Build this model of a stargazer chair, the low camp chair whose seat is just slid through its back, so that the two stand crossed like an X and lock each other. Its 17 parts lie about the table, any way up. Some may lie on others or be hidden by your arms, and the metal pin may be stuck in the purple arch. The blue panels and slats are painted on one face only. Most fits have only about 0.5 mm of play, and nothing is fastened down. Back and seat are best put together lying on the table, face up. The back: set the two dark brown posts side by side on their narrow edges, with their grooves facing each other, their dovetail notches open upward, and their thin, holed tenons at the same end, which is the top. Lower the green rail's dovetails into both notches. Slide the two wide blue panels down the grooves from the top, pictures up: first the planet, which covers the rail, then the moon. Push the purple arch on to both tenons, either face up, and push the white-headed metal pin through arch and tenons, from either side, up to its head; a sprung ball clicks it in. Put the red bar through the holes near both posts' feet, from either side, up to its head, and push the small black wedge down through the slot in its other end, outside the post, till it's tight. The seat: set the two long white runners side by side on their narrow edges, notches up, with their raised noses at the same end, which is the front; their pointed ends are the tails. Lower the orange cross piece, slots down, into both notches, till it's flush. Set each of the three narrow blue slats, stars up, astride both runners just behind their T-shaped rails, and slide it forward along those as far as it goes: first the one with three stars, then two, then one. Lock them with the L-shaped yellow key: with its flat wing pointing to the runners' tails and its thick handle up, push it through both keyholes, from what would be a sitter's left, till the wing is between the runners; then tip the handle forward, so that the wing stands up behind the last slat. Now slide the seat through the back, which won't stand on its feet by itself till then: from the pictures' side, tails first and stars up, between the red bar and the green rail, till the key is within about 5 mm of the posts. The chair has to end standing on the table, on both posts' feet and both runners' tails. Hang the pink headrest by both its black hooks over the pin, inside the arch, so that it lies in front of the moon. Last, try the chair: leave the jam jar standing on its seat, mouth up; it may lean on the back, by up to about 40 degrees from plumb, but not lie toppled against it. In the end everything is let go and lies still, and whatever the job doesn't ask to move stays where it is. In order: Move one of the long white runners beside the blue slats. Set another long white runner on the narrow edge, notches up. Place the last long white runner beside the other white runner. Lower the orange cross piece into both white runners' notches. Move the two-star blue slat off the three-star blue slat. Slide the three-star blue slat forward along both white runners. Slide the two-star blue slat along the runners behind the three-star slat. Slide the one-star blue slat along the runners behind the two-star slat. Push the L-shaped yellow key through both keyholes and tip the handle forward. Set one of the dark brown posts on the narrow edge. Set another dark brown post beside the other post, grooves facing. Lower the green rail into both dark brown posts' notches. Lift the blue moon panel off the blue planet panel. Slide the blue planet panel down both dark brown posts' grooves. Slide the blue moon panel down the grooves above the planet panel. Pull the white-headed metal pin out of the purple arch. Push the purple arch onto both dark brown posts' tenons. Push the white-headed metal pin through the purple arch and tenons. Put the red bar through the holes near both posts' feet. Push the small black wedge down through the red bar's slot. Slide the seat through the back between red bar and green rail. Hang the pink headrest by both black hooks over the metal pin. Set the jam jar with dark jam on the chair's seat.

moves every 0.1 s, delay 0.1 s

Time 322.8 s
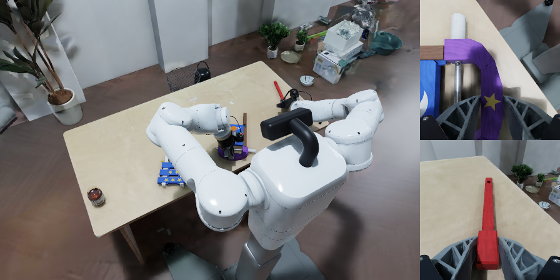C551 R599772531487551585599500515022e636682427 L527771439532595498492500400023e470661390

L500500500500500500514
L500500500500500500511
L500500500500500500509
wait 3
R500494498499498500490 L498492502500497501500
R499486496498496499490 L496484504500494501500
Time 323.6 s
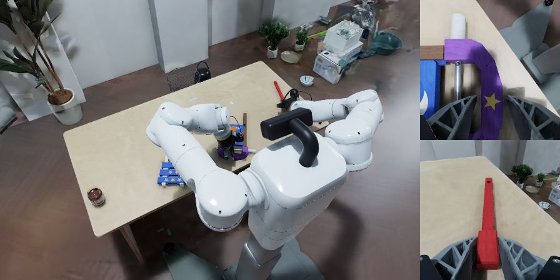C551 R600772530486552585599500516022e637681427 L527770439531595498494499400033e469660389

R497481495498492499490 L495480510501490501500
R494479494498489500490 L494482513501487502500
R496484489498486500490 L495487518501484502500
R495488486498483500490 L496491522501481502500
R496494483498481499490 L495495526501479502500e498515499
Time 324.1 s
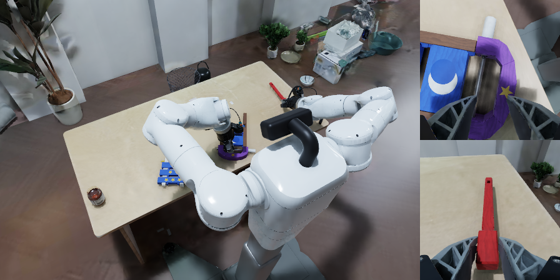C551 R598766523469557576592499538022e644675423 L524762446527596506520501402033e468659388

R496495483498481499490 L495498527501478502500e498520499
R497496482498481499490 L497499526502478500500
R498496484499481500490 L497499525502478500500
R498497485500482501490 L496500524502479499500
R498497486501483501490 L498500523502480499500
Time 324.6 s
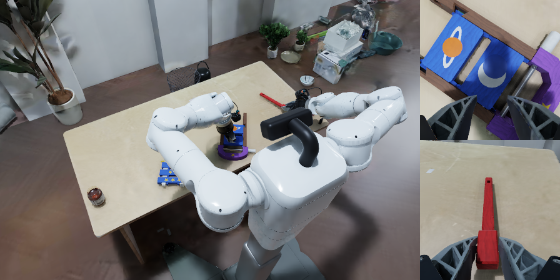C551 R595766512444560557572501569021e647673420 L521761460520596519556505418033e468666388

R498498485501484501490 L497500521502481499500
R498500485500484501490 L499500521502482498500
R497501484501483501490 L498501522502481498500e509509504
R497500484502483502490 L498501522503480497500e510507505
R497501483501482503490 L495499524504481498500
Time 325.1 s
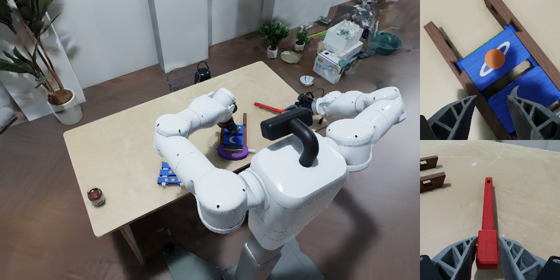C551 R593766502427558537547502589021e646675421 L520761472514594530582506443033e472674389

R496501483502482503490 L496500524503480497500
R495503483503482504490e488518505 L498501524504479496500
R494504482502481504490e484523506 L497502525504478495500
R492505488502485504490 L498505522504480495500e515508505
R491505494502489503490 L498507521504483495500e516506506
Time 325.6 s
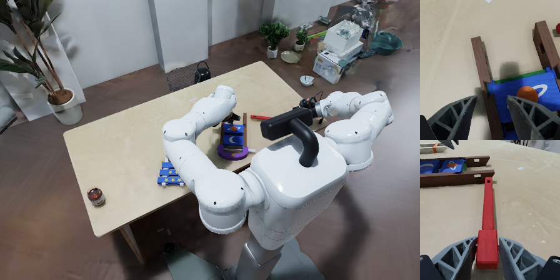C551 R590768491415551511514501599021e640682424 L518761485508591541598502478033e477680391

R491505498502494502490 L496508516503488498500
R492504502 L497510512502490498500
R495501501 L500507505501495498500
R496498502 L500503501
R498498502
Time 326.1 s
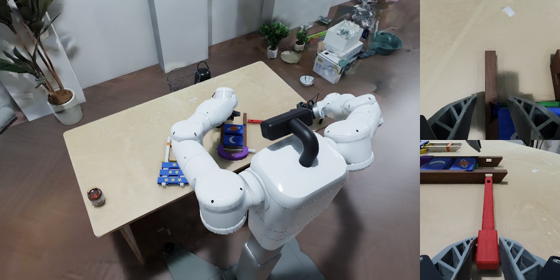C551 R588770490414550508509500600021e636686426 L517764490504589546600499492033e482683392

R499498502
R498498502
R497497502
R497498502
R498498502
hold
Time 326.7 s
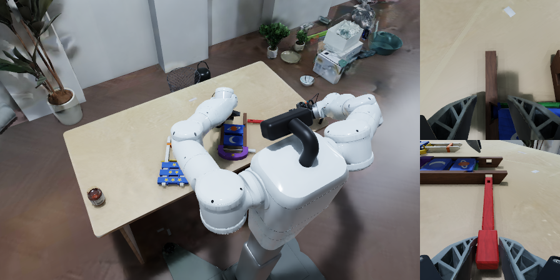C551 R587770490414550508509500600022e635686426 L517764490504589545600499492033e482683392

hold
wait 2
L500506501
L500510502
L500511502
L500509502
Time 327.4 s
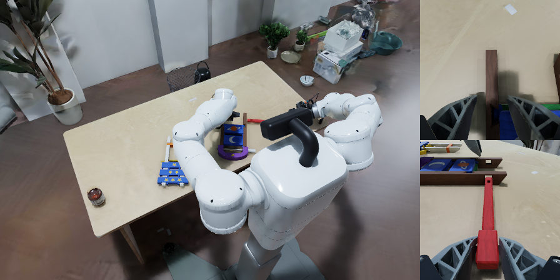C551 R587770491414550508509500600022e635686426 L517767491505589545600499492033e484684392

L500506501
L501506501
L501506502
L501507501
L500506501
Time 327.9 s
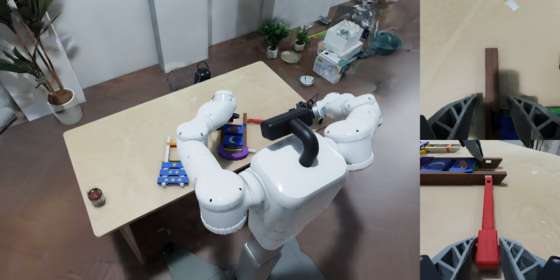C551 R587770491414550508509500600022e635686426 L517770491505589546600499492033e486685393

L500504500
hold
L501500500500500501467
L501500500500500501467
L501500500500500500482
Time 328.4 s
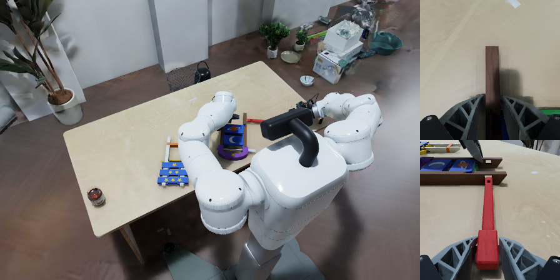C551 R587770491414550508509500600022e635686426 L517771492504589545600500492016e487686393

L500500500500500500485
L500500500500500500485
L500500500500500500485
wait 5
R499499500
R497499500
R497500500
R497501499
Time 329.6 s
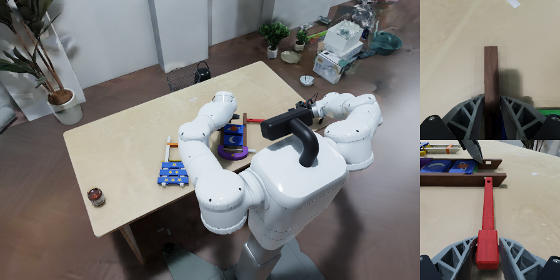C551 R586769491413550508509500600022e635686426 L517771492504589545600500492016e488686393

R497501499
R497501499
R496501499
R493500499
R491500499
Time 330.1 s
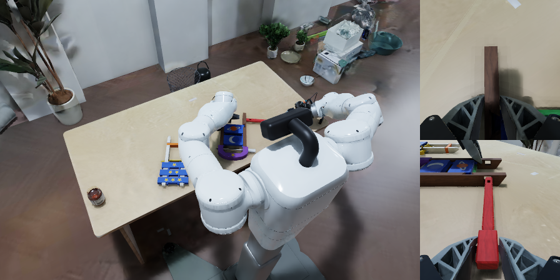C551 R585770491414550509510500600022e635685426 L516771492503589546600500493016e487685393

R491500499 L502500500
R490500499 L503500499
R488500499 L504500499
R487499498 L505500499
R500500500500500500490 L506500499
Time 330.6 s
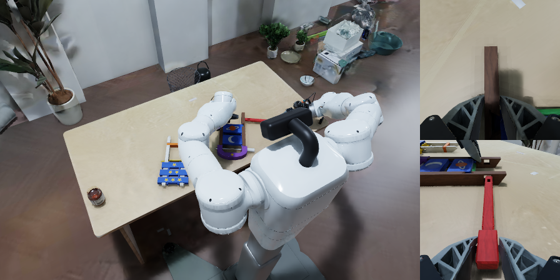C551 R584770492414551509510500599022e635685426 L515771492502589546600501493016e487685393

R500500500 L508500499
L508500499
R497501499 L506500499
R497501499 L505500499
R500500499 L505500499
R503500499 L505500499
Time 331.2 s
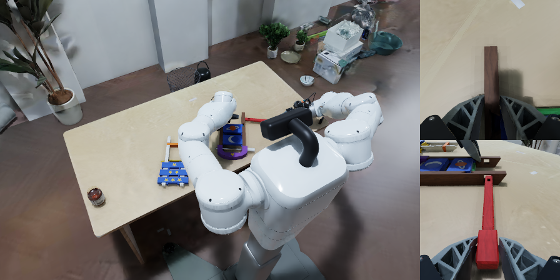C551 R585770492414551509510499599022e635685426 L516771492503589546600500493016e487685393

R505500499 L504500499
R502501499 L502500500
hold
hold
hold
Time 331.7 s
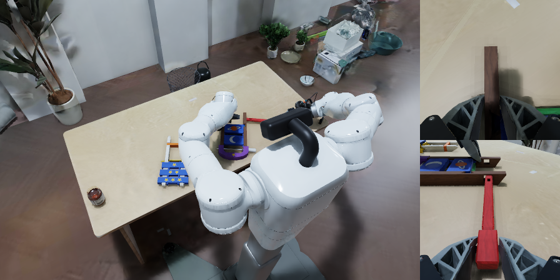C551 R586770492414551509510499599022e635685426 L517771492504589545600499492016e488686393

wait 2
R498501500499499499490
R498501500498498499490
R498500500499497499490
R497500500
R495500499
R494500499
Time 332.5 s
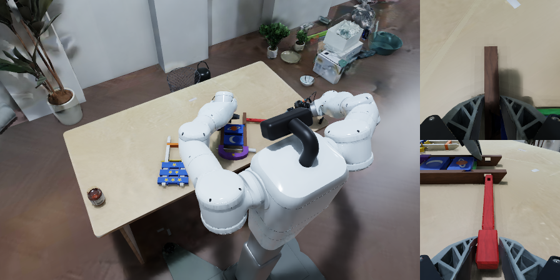C551 R586770492415552507508500600022e634686427 L517771492504589546600500492016e488686393

R494499499
R493499499
R492499498
R491499498 L502500499
R500500500500500500490 L504500499
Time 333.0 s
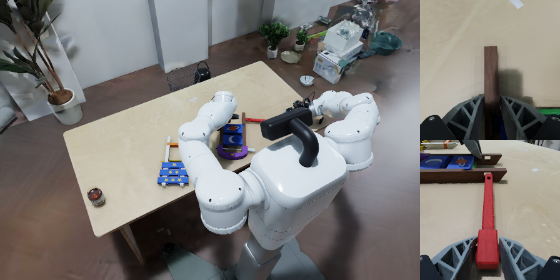C551 R585771492415553507509500600022e634686427 L515771492503589546600500493016e488685393

R500500500 L505500499
L505500499
L504500499
L504500499
R502500499 L504500499
R505500499 L504500499
R506500499 L503500499
R503500500
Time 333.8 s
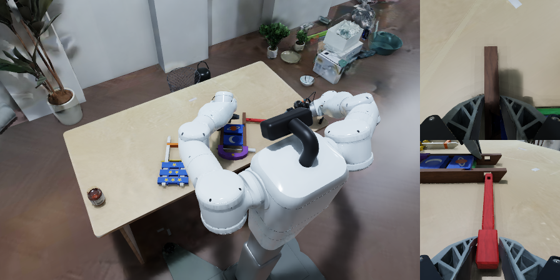C551 R586771492415553507508500600022e634686427 L517771491504589545600500492016e488686393

hold
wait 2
R500499500
R500498500500499499490
R500497500500498498490
R500496500501497498490
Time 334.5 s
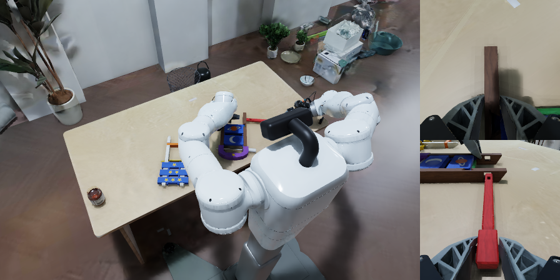C551 R586770492416554506507500600022e634686427 L517771491504589545600500492016e487686393

R498498500
R497499499
R496499499
R495499499
R495499499
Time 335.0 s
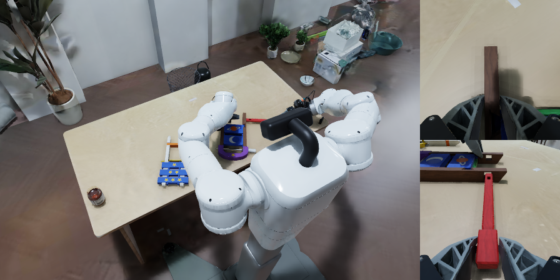C551 R586770493416555506506499600022e634685427 L516771491504589546600500492016e487686393

R494499499
R494499499
R495499499 L502500500
R496499498 L503500500
R496499498 L503500500
R496499498 L503500500
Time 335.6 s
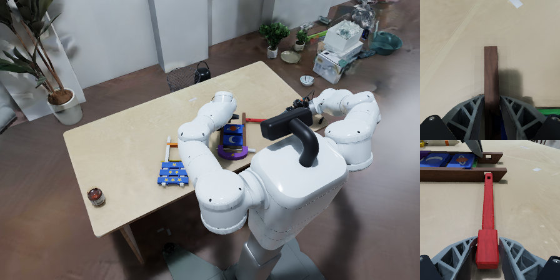C551 R585770493417555506506499600022e634684427 L516771492503589546600500493016e487686393

R496499499 L503500500
R496499499 L503500500
R496499498 L503500500
R495499497499500501490 L503500500
R494499496499501500490 L503500500
R492499496 L503500500
R489498498 L504500500
R489498498 L504500500
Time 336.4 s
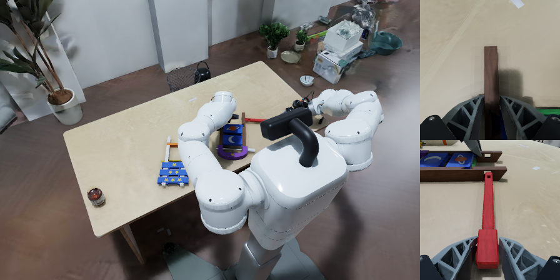C551 R584770492417556507508500600022e636683427 L515771492503589546600500493016e487685393

R488498498 L506500499
R486498498 L507500499
R486498498 L508500499
R485497498 L509500499
R483497498500498502490 L510500499
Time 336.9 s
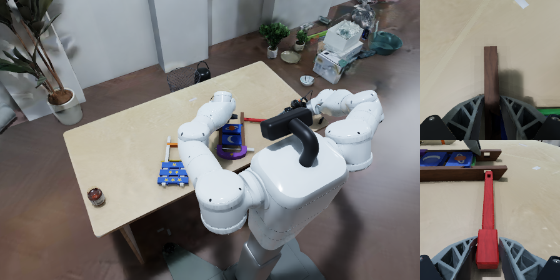C551 R583770492418556508509500600022e635683427 L514771492502589546600501494016e487685393

R500500500500500500490 L511500498
R500500500 L512500498
L512500498
R498500500 L511500498
R498500500 L511500498
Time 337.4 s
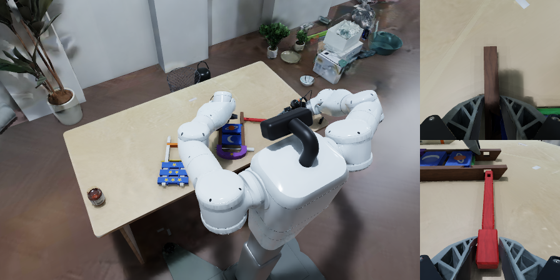C551 R583770493418557508509500600022e635683427 L514771492502589546600501494016e487685393

R497499499 L510500498
R496499499 L510500499
R496499499 L510500499
R497499499 L510500498
R497499499 L510500498
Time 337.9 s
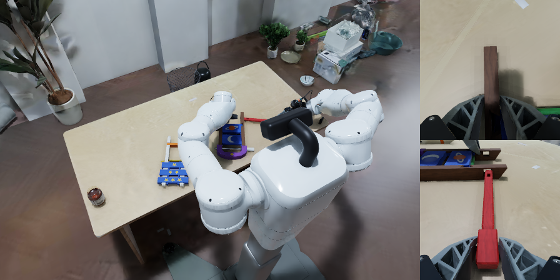C551 R583770493418557508509500600022e635683427 L514771492502589546600501494016e487685393

R496498500 L510500498
R496498500500498500490 L510500499
R496497501500497500490 L510500499
R495497501501496500490 L510500498
R492497500 L509500498
R489498499 L509500499
R487498499 L509500499
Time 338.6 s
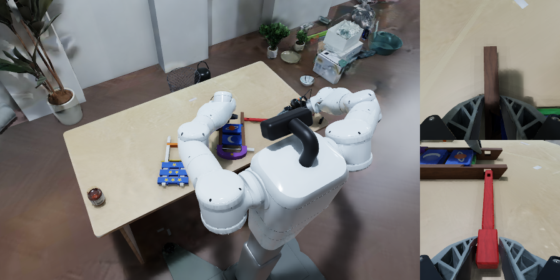C551 R583770493419558506507499600022e634683428 L514771492502589546600501494016e487685393

R485497498 L510500499
R483497498 L511500498
R484496498 L512500498
R483496498 L514500498499502498490
R481496498 L515500498499502498490
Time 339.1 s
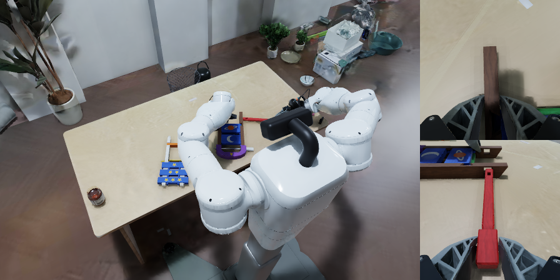C551 R581770494419559506507499600021e634683428 L512771492501589546600502495016e487685393

R481496498 L516500498499502498490
R479496498 L517500498500503497490
R478496497500498502490 L518500497500503497490
R478496497500498503490 L519500497499503497490
R478495496500497503490 L522500497499503497490
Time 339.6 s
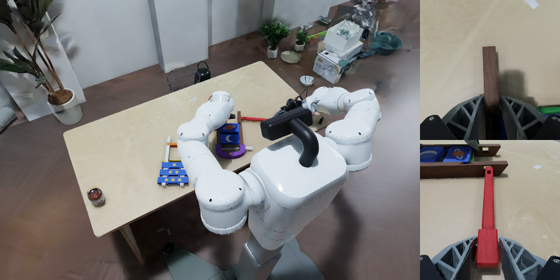C551 R579771494420559507508499600022e634682429 L510771492499589546600503496016e487685393

R477495497500497503490 L523500497499503496490
R476494497500498503490 L523500497500503496490
R500500500500500500490 L525500497500504496490
R500500500 L527500497499504495490
R497500500 L526500497499504496490
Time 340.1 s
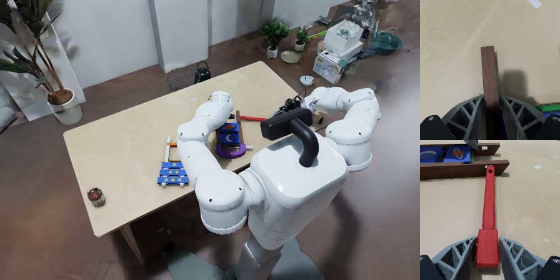C551 R580771495421561508509499600022e633682429 L511771492500589546600503495016e487685393

R492498499 L520500497499503497490
R492498499 L520500497499503497490
R492498499 L520500497499503497490
R496498499 L520500497499503497490
R499498499 L520500497499503497490
R501498499 L518500498500503497490
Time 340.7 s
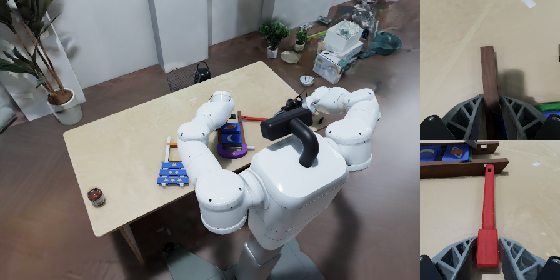C551 R581772495421561507509499600021e633683429 L512771492500589546600503495016e487685393

R498498499 L516500498500502497490
R499498500 L514500498500502497490
R501498500 L513500498499502497490
R502498500 L512500498
R502498501 L510500498
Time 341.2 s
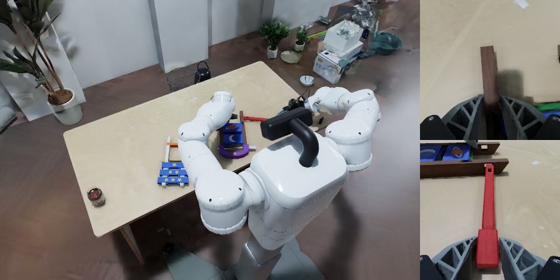C551 R583771495420560507508499600021e633683429 L514771492502589546600501493016e487685393

L509500499
L508500499
R498499500 L507500499
R497499500 L506500499
R497499500 L506500499
R497498500 L506500499
R497498500 L506500499
R498498500 L506500499
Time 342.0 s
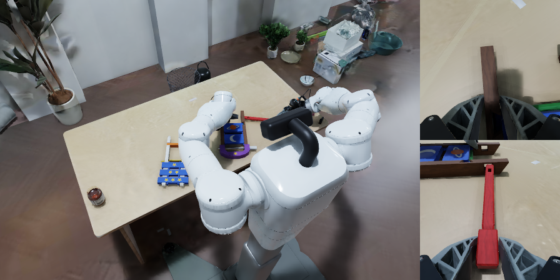C551 R584771495420560507508499600021e633683429 L515771492503589545600500493016e488685393

R496498502 L506500499
R495497504500498499490 L506500499
R494496505500497499490 L506500499
R493495505501496499490 L506500499
R492495505501496499490 L507500498
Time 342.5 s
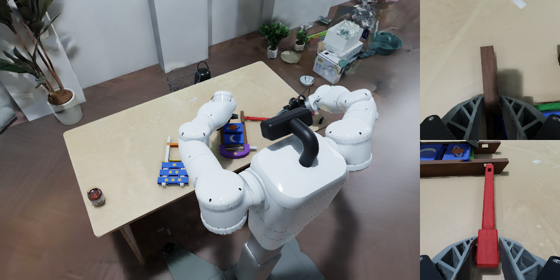C551 R584771496422562504505499600021e631684430 L515771492503589545600500493016e488685393

R491495504500496499490 L507500498
R490495504500496500490 L507500499
R490496504500496500490 L508500499
R489496504500496500490 L508500499
R489495504501496500490 L509500498
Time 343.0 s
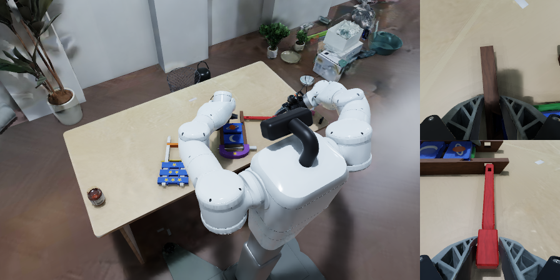C551 R583770498424565500500500600021e625685432 L514771492502589545600501494016e487685393

R488495503501496500490 L510500498
R488495503500496500490 L510500498
R487496502500497501490 L511500498
R486497500 L511500498
R486497499 L512500498
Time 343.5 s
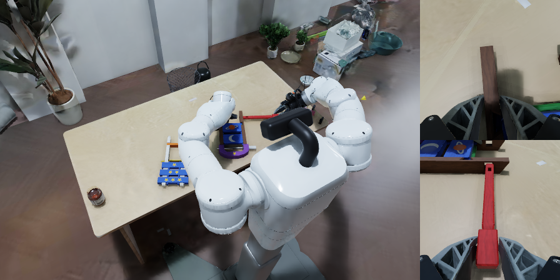C551 R582769500425566498497499600021e621686433 L513771492501589545600501494016e487685393

R486497498 L513500498
R486497498 L514500498
R485497498 L515500498
R482496498 L515500498
R479496498500498502490 L515500498500502498490
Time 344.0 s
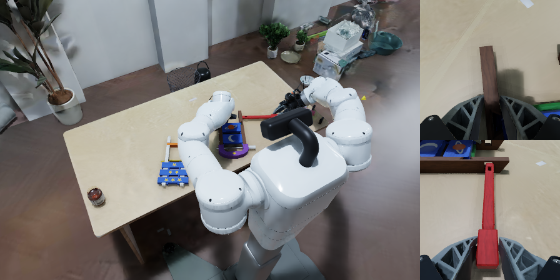C551 R581769500425567499497499600021e621686434 L512771492501589545600502495016e487685393

R477495497500498503490 L516500498500502498490
R477495496500497503490 L519500498500503497490
R476495496500497503490 L521500498500503496490
R473496495499497503490 L522500498500503496490
R500500500500500500490 L524500497499504496490
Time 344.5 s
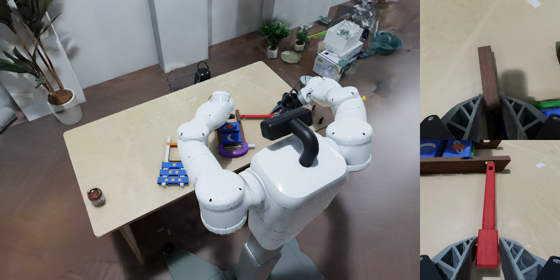C551 R578769500426567499498499600022e622685434 L510771492499589546600503496017e487685393

R500500500 L525500497499504496490
R497500499 L524500497500504496490
R493499498 L520500498500503497490
R493499498 L520500498499503497490
R493499498 L520500498499503497490
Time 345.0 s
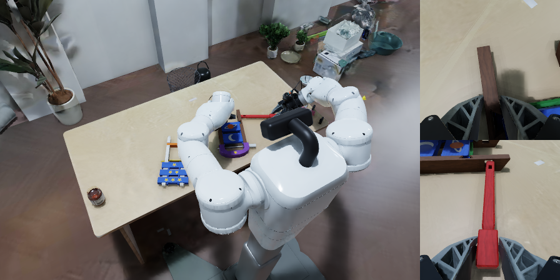C551 R579770501426568500499499600022e622684434 L511771492500589546600503495017e487685393

R493499498 L520500498500503496490
R493499498 L520500498500503496490
R493499498 L520500498500503497490
R493499498 L520500498500503497490
R493499498 L520500497500503497490
R497499498 L520500497500503497490
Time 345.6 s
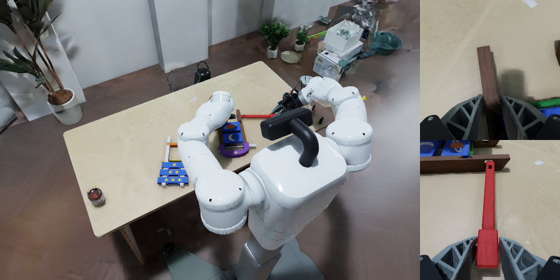C551 R579770501426568500499499600022e622685434 L511771492500589546600503495017e487685393

R501499499 L520500498499503496490
R501498499 L518500498499502497490
R498499500 L515500498499502498490
R499499500 L514500498500502498490
R501499500 L513500498500502498490
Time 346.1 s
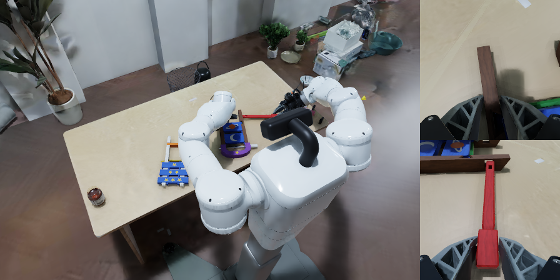C551 R582770500426568499498499600022e622686434 L514771492501589546600502494017e488685393

R502498500 L511500498
R502498501 L509500499
L508500499
L507500499
R498499500 L506500499
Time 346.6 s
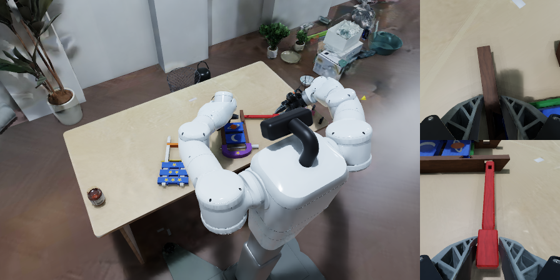C551 R583770500426567499498499600021e621687433 L515771492502589546600501493017e488685393

R498499500 L506500499
L506500499
L506500499
R498499501 L506500499
L506500499
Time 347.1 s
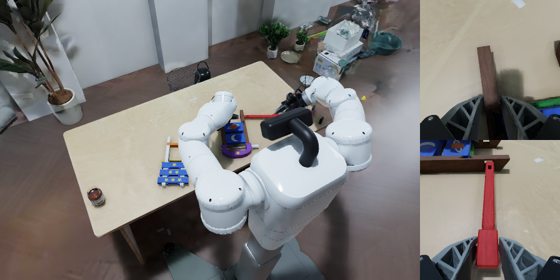C551 R583770500426567499498499600021e621687433 L515771492502589546600501493017e488685393

L506500499
L506500499
R496499501499499500490 L506500499
R495499501 L506500499
R493499502500498500490e488505502 L506500499
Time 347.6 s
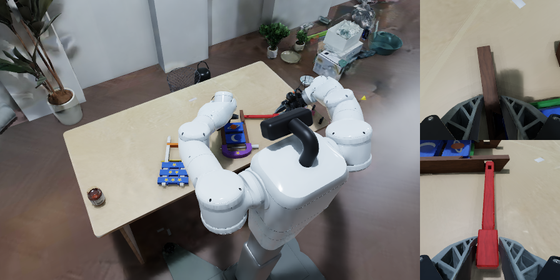C551 R583769501427568498497500600021e617688434 L515771492502589546600501493017e488685393

R491498502 L506500499
R490499502500498501490e484506502 L506500499
R489499501500497501490 L507500499
R488499501500496500490 L507500499
R487498500499496501490 L508500499
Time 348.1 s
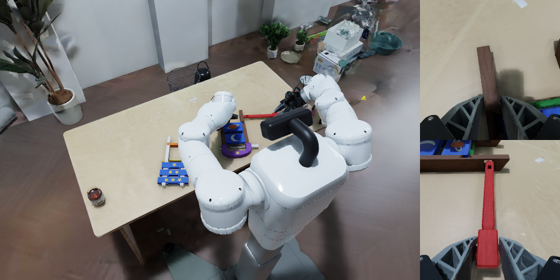C551 R583769502428569497495499600021e612690435 L514771492502589546600502493017e487685393

R486498499499497502490 L508500499
R486499499499497502490 L509500499
R485499499499497502490 L510500498
R485499498499497502490 L510500498
R485499498499497502490 L512500498
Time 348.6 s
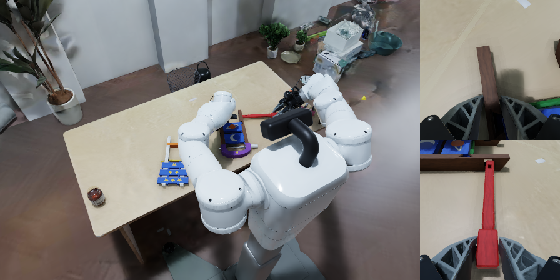C551 R581769502428570497494499600021e611690435 L513771492501589546600502494017e487685393

R485499498499497502490 L513500498500502497490
R482499497499498502490 L513500498499502497490
R480498497499498502490 L514500499499502498490
R478498497499497502490 L515500499500502498490
R476498496499497502490 L517500498500502497490
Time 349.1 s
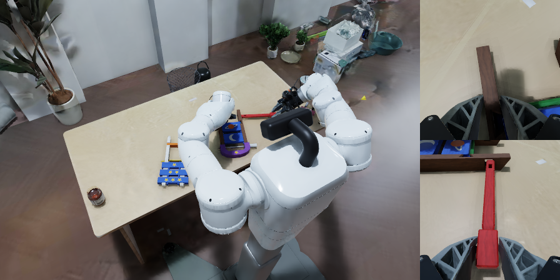C551 R579769502429570496494500600022e611690435 L511771492500589545600503495017e487685393

R474498496500497503490 L519500498500503497490
R474497496500498503490 L521500498500503496490
R472497495500497503490e520487501 L522500497500503496490
R500500500500500500490 L524500497500503496490
R500500500500500500490 L526500497499504496490
